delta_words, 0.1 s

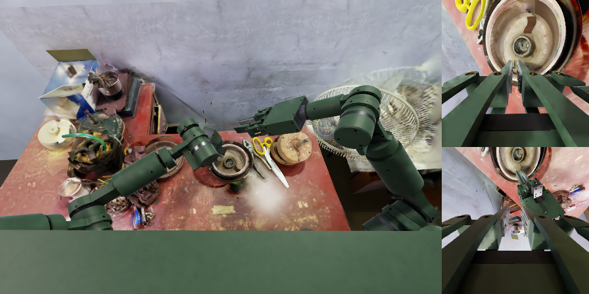R 67 539 415, -61 71 36, -51 0 -86, 22. L -1 749 433, 24 92 31, -38 38 -84, 7. Base. Head 0 58. Camera 811, 0 85 53, 100 0 0

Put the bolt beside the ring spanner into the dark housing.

R right 0 close 1 L down 21 close 6 B500500500 E500499
